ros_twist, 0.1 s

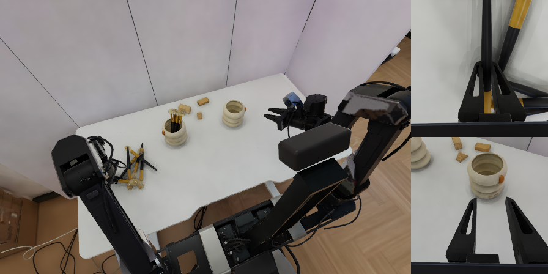R 348 -239 187, 83 40 -38, 43 -90 0, 35. L 379 429 25, 7 13 -99, 89 -45 0, 12. Camera -44 193 802, 51 -21 -83, -37 -93 0

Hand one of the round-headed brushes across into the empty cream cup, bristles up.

right_twist: {linear: {x: 0.000, y: 0.000, z: 0.000}, angular: {x: 0.00, y: 0.00, z: 0.00}}
right_gripper: {position: 0.036}
left_twist: {linear: {x: -0.011, y: -0.005, z: 0.067}, angular: {x: -0.01, y: 0.05, z: 0.00}}
left_gripper: {position: 0.000}
